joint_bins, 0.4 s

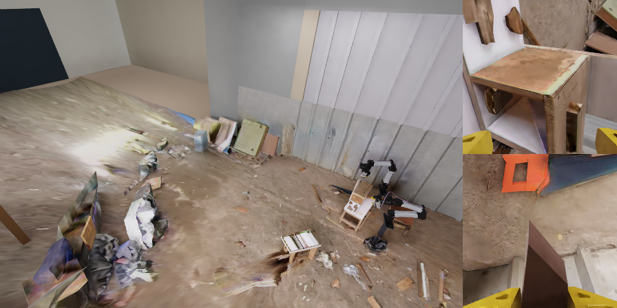R joints 5 91 79 -80 12 -63, 269 -277 155, -2 -21 -98, 93 -37 6, 25. L joints -3 25 28 -35 18 -79, 215 200 179, 79 -35 -51, 46 -21 86, 59. Camera 1019 2453 2089, 32 -75 -58, -92 -39 0

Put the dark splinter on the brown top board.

158 114 135 132 126 154 0 128 128 128 128 128 128 163
